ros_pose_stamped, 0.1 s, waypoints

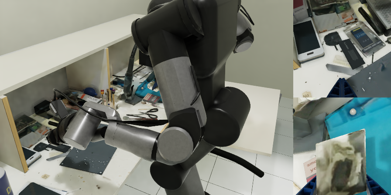R 282 -331 96, 57 -10 -81, -27 -96 -7, 56. L 342 304 147, 76 -24 -60, -28 -96 3, 0. Camera -274 761 702, 44 -76 -48, -86 -50 2
right_pose: {position: {x: 0.2823, y: -0.3306, z: 0.0957}, orientation: {x: 0.942, y: -0.142, z: 0.304, w: 0.006}}
right_gripper: {position: 0.0564}
left_pose: {position: {x: 0.3415, y: 0.3036, z: 0.1469}, orientation: {x: 0.886, y: -0.119, z: 0.442, w: 0.076}}
left_gripper: {position: 0.0000}

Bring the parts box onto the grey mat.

right_pose: {position: {x: 0.2595, y: -0.3052, z: 0.1410}, orientation: {x: 0.939, y: -0.084, z: 0.333, w: -0.015}}
right_gripper: {position: 0.0160}
left_pose: {position: {x: 0.3416, y: 0.3037, z: 0.1469}, orientation: {x: 0.886, y: -0.117, z: 0.442, w: 0.077}}
